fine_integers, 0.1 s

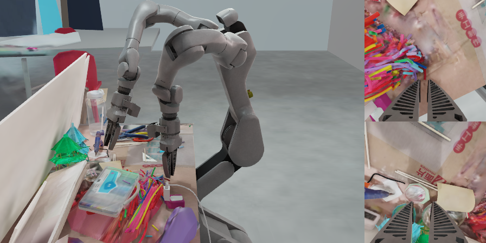R 358 -34 96, 32 15 -94, -42 91 1, 44. L 112 195 53, 0 0 -100, -58 -81 0, 18. Base. Camera 272 1745 845, -13 -93 -34, -99 13 0
35771,-3395,9560,-5917,27282,1158,4350,11216,19465,5309,-29891,9622,-62,1791,0,0,0

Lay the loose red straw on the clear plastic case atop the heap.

35600,-3531,10047,-5925,27299,1147,4530,11180,19467,5287,-29884,9614,-60,1928,-1,3,2
